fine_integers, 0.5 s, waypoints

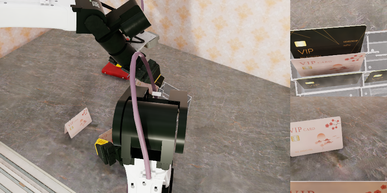R 252 -55 55, 25 94 -23, 96 -26 -4, 85. L 413 -33 153, 49 -19 -85, -23 -97 9, 92. Camera -122 -392 652, 62 40 -68, 54 -84 0
25204,-5513,5507,-16071,-11864,-12261,8458,41332,-3295,15296,28741,-2982,7974,9197

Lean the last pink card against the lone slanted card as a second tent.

23852,-4009,5533,-15017,-12603,-12017,8152,43095,-3360,11478,29581,-2742,8013,9272
